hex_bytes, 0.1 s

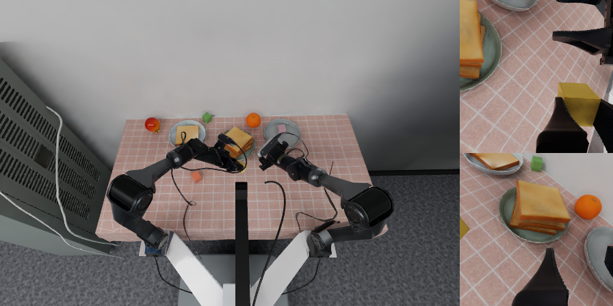R 124 839 525, -41 57 71, 70 -30 64, 55. L 12 824 448, 71 70 8, 52 -44 -73, 30. Camera 976, -2 85 52, 100 2 0

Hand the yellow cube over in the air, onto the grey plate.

7EF7A37898068727A26B3800800800800800800BB1
